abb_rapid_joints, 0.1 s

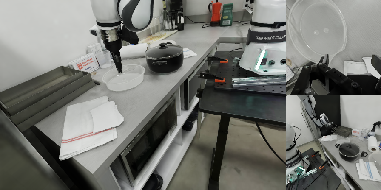R joints 39 28 -19 -122 -25 155 5, 578 171 167, 24 -25 -94, -60 72 -35, 88. Camera 117 724 439, 46 -71 -54, -88 -44 -17
MoveAbsJ [38.7,27.7,-18.9,-122.5,-25.2,155.0,5.1], vmax, fine, tool0;
g_MoveTo 88.2;

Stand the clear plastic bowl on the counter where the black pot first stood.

MoveAbsJ [39.0,25.2,-18.9,-124.7,-25.3,153.1,4.6], vmax, fine, tool0;
